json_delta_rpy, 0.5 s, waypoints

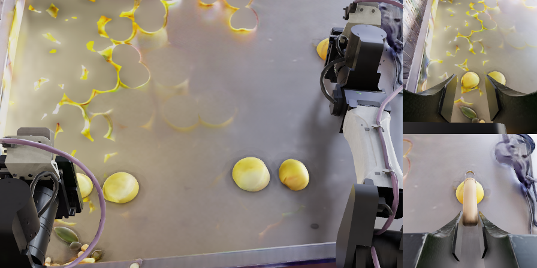R 742 -298 61, 94 -11 -32, -11 -99 0, 23. L 422 207 149, 98 -1 -22, -1 -100 0, 47. Camera -1 1 852, 57 -2 -82, -1 -100 2

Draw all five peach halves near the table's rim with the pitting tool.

{"right": {"position": {"x": -15.8, "y": 2.3, "z": 23.6}, "rotation": {"roll": 0.4, "pitch": 3.4, "yaw": 0.0}, "grip": 0.00}, "left": {"position": {"x": -0.1, "y": -0.1, "z": -0.2}, "grip": 0.55}}
